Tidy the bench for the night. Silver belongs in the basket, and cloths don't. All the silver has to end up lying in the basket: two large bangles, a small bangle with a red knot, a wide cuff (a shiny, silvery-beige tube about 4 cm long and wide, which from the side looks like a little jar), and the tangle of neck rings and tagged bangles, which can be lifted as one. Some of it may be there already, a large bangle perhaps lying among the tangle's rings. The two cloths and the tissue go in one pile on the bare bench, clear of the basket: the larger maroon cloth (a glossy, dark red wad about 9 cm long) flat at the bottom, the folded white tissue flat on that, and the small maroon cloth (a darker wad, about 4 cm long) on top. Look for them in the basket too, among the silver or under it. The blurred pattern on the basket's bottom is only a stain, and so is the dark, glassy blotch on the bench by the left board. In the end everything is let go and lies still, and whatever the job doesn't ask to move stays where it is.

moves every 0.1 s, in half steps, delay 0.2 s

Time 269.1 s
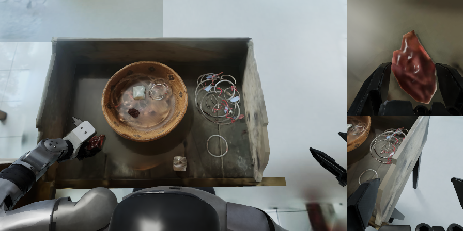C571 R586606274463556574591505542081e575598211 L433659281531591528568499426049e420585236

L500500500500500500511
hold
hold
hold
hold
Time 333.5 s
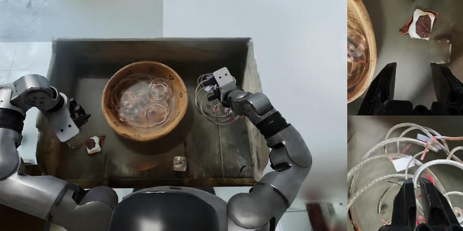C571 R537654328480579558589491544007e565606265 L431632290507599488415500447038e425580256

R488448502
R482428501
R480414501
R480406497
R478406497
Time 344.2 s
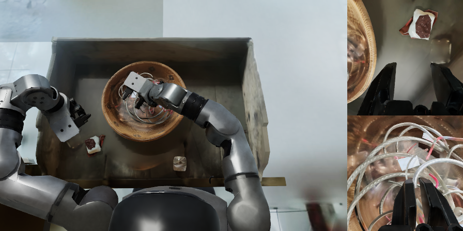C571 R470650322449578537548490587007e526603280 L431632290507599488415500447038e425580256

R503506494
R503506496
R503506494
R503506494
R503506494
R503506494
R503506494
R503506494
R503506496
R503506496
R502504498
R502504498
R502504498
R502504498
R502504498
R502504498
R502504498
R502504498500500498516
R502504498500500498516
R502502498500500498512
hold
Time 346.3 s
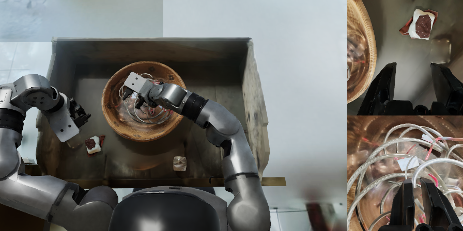C571 R470650322450578537548490587020e526603280 L431632290507599488415500447038e425580256

R500504498
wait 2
R512468486496496499500
R524436473496492499500
R530430448490480501500
R534446434488474500500
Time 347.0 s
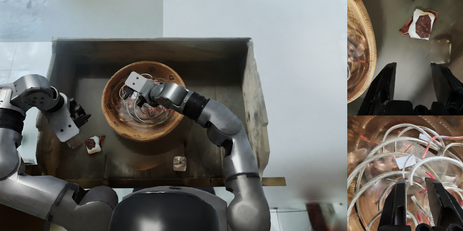C571 R474646322451579537548489587021e530601281 L431632290507599488415500447038e425580256

R535460430486472500500
R528474421486470500500
R536486422488474500500
R538492419488474500500
R525496443490482501500
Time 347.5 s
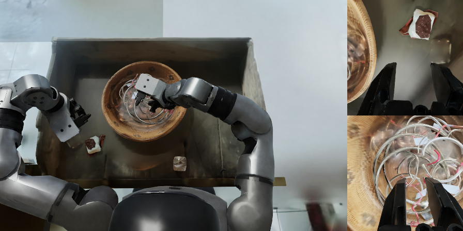C571 R482638309446582521532496595021e542596280 L431632290507599488415500447038e425580256

R525496443492482501500
R531500438490482501500
R543500426490480501500
R525498443492484501500
R525498441492484501500
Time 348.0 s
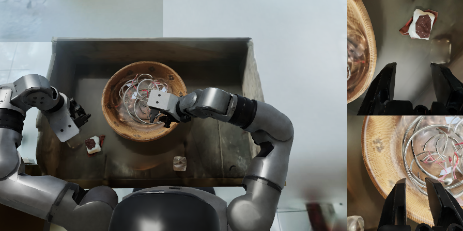C571 R490638297445583509520502598021e551595277 L431632290507599488415500447038e425580256

R531500438492488499500
R545502428492488497500
R529502444494490499500
R528512446495492495500
R531520444493496491500
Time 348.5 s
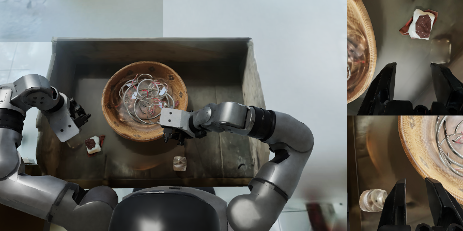C571 R498638283446584499509508599021e560595272 L431632290507599488415500447038e425580256

R535524441492498489500
R530522448494498489500
R524522459493498491500
R521524467493500491500
R518524472493502491500
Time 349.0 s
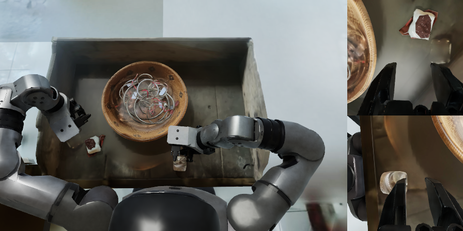C571 R504642273451587495507510599021e564595269 L431632290507599488415500447038e425580256

R516520476495502493500
R513516480495502493500
R513514482495500495500
R511514483495500495500
R510514485495500495500
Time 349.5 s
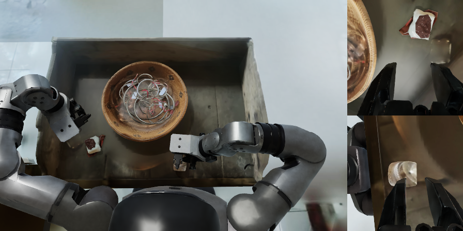C571 R506645269455589494508511599021e565596268 L431632290507599488415500447038e425580256

R510512487497502495500
R510512485495502495500
R506510485494500497500
R506508489
R505506493
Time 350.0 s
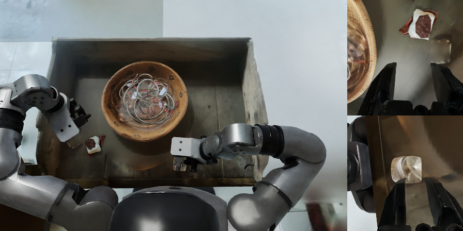C571 R507647268457590493509511599021e565596267 L431632290507599488415500447038e425580256

R503504494
R503504494
R505504495
R505504497
R503504496
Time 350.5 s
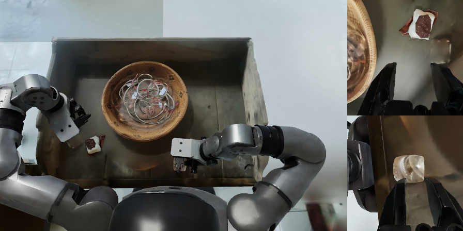C571 R508647267457590493508512599021e565597267 L431632290507599488415500447038e425580256

R503504496
R503504496
R503504496
R503504496
R503504496
R503504496
R503504496
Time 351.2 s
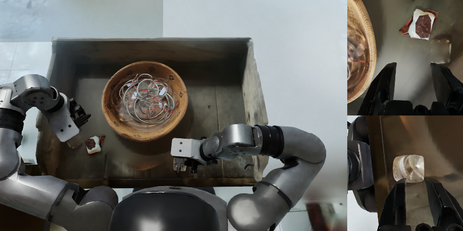C571 R508647267457590493508512599021e565597267 L431632290507599488415500447038e425580256

R503504494
R503504494
R503504494
R503504494
R503504494
R503504494
R503504494
R503504494
R503504494
R503504494
R503508494496502497540
R501512494496502497540
R499514494498502500533
R497514493498502500514
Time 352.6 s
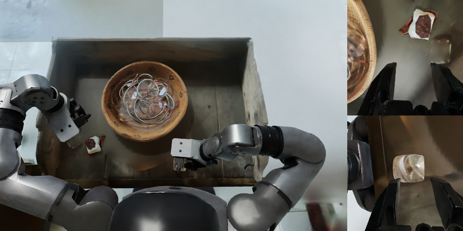C571 R508648267458590492508512599054e565597267 L431632290507599488415500447038e425580256

R496514497500502500505
R496514499
R496514499
R496514499
R496514499
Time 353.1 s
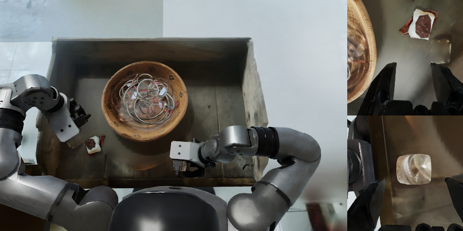C571 R507650265458590491509513599067e565600268 L431632290507599488415500447038e425580256

R496514499
R496514499
R494514499
R494514499
R494512499
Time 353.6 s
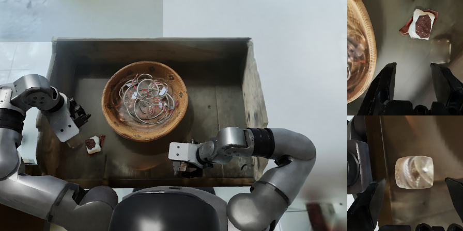C571 R506653265458590492509513599067e564602268 L431632290507599488415500447038e425580256

R496514501
R496514499
R494514499
R494512499
R494512499
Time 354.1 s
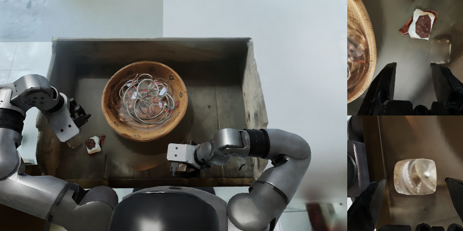C571 R505656264458590492509513599067e563604268 L431632290507599488415500447038e425580256

R498510500
R498506500
hold
hold
hold
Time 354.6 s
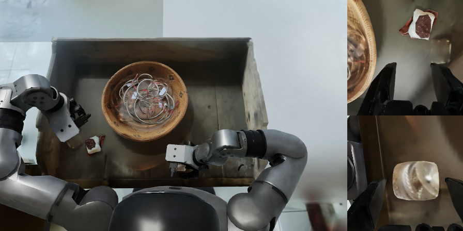C571 R504657264458590492509513599067e562606268 L431632290507599488415500447038e425580256

hold
R500500500500500500494
R500500500500500500494
R500500500500500500488
R500500500500500500488
R500500500500500500488
R500500500500500500488
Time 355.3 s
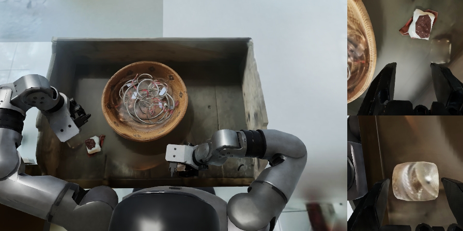C571 R504657265458590492510513599053e562606268 L431632290507599488415500447038e425580256

R500500500500500500488
R500500500500500500488
R500500500500500500488
R500500500500500500494
R500500500500500500494
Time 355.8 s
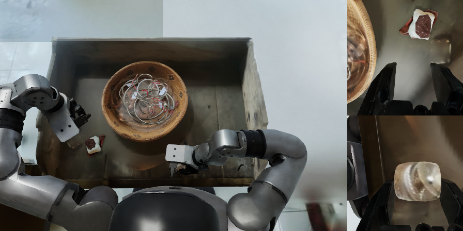C571 R504657264458590492510513599044e562606268 L431632290507599488415500447038e425580256

R500500500500500500494
R500500500500500500504
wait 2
R500472500500500502500
R498442502499498504500
R491416505498490512500
R487408506495484521500
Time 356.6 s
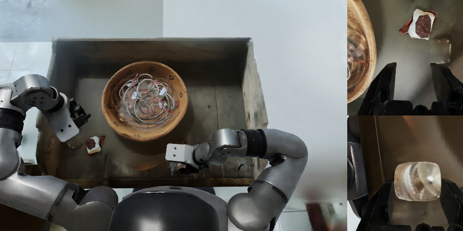C571 R504654266457590493510512599044e562603269 L431632290507599488415500447038e425580256

R474406526496486524500
R463404547499488520500
R452432564502498514500
R451464570501508506500
R451484574500512502500
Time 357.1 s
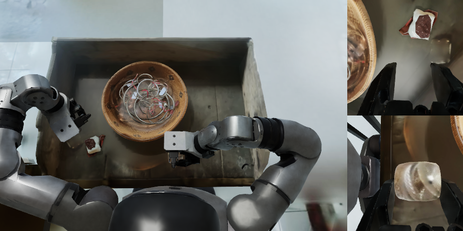C571 R498635271447583486497515599044e561594271 L431632290507599488415500447038e425580256

R452492578502516502500
R453496582503522505500
R452496580505524507500
R467494556505516507500
R467494556505516507500
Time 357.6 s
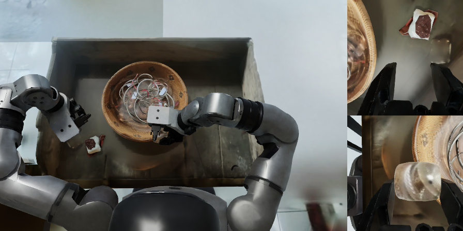C571 R487634285443582491507516598044e551594278 L431632290507599488415500447038e425580256

R460494563507516509500
R450492576506520511500
R452508576507522509500
R457522570505520507500
R465530561505518505500
